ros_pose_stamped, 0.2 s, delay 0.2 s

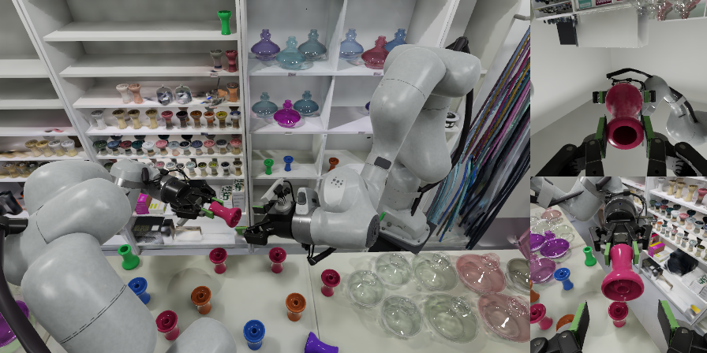R 211 115 521, 89 24 -39, 26 -97 0, 80. L 315 143 504, -97 -26 1, 26 -97 0, 43. Camera -206 473 1136, 53 -55 -65, -72 -69 0
right_pose: {position: {x: 0.2106, y: 0.1152, z: 0.5205}, orientation: {x: -0.826, y: -0.110, z: -0.547, w: 0.072}}
right_gripper: {position: 0.0796}
left_pose: {position: {x: 0.3149, y: 0.1426, z: 0.5040}, orientation: {x: 0.699, y: 0.093, z: -0.703, w: 0.092}}
left_gripper: {position: 0.0430}

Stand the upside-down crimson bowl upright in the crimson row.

right_pose: {position: {x: 0.2103, y: 0.1141, z: 0.5228}, orientation: {x: -0.825, y: -0.110, z: -0.549, w: 0.072}}
left_pose: {position: {x: 0.3132, y: 0.1437, z: 0.5041}, orientation: {x: 0.702, y: 0.095, z: -0.700, w: 0.092}}
left_gripper: {position: 0.0032}
